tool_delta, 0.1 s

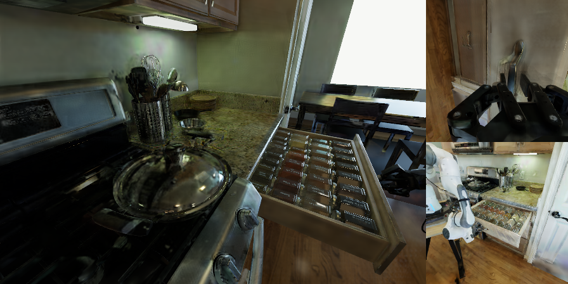R 652 477 554, -75 51 42, -45 -86 23, 30. Camera 358, 0 46 89, 100 1 0

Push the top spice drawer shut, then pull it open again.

R500499500500500500498
